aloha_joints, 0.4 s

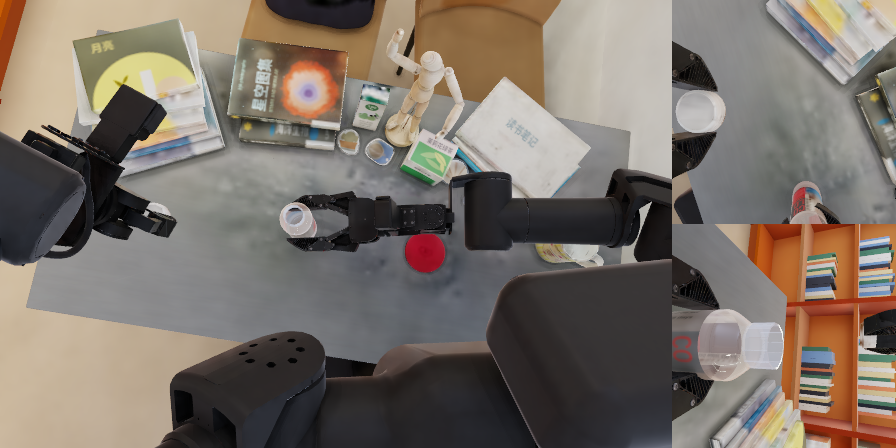R joints -46 -29 95 -109 -39 4 3, 234 230 132, -1 96 -28, 100 1 1, 52. L joints -20 139 -28 -136 100 52 -21, 223 424 273, 2 -4 -100, -49 -87 3, 39. Camera 136 190 883, 12 -5 -99, -1 -100 5
[-0.357, 2.427, -0.484, -2.373, 1.750, 0.908, -0.360, 0.37, -0.807, -0.514, 1.657, -1.901, -0.676, 0.074, 0.055, 0.48]

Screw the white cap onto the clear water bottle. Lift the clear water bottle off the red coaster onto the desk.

[-0.300, 2.460, -0.353, -2.411, 1.990, 0.921, -0.203, 0.26, -0.712, -0.313, 1.624, -1.817, -0.671, 0.158, -0.203, 0.43]
